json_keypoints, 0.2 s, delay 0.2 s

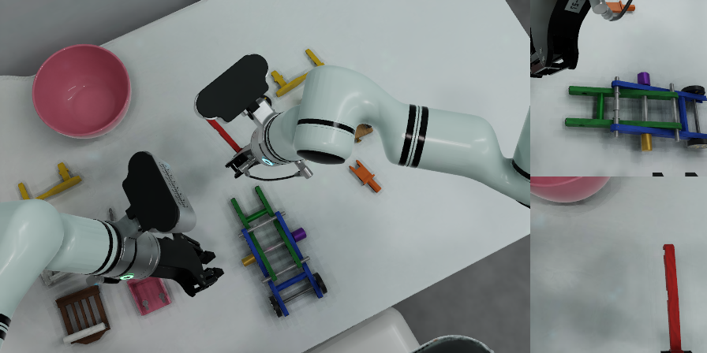R 402 -54 62, 27 17 -95, 26 -96 -10, 9. L 278 62 100, -23 -43 -87, -96 -1 26, 20. Camera 171 35 949, 21 -11 -97, -47 -88 0
{"right": {"points": [369.9, -74.2, 175.5, 398.3, -39.9, 63.1, 406.1, -67.9, 60.3]}, "left": {"points": [306.5, 114.1, 204.4, 259.3, 62.0, 105.2, 297.4, 62.5, 94.7]}}

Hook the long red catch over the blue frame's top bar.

{"right": {"points": [308.1, -73.8, 182.8, 337.9, -37.4, 72.0, 341.7, -56.7, 68.5]}, "left": {"points": [305.5, 112.3, 204.2, 258.5, 60.3, 104.9, 295.8, 60.6, 94.7]}}
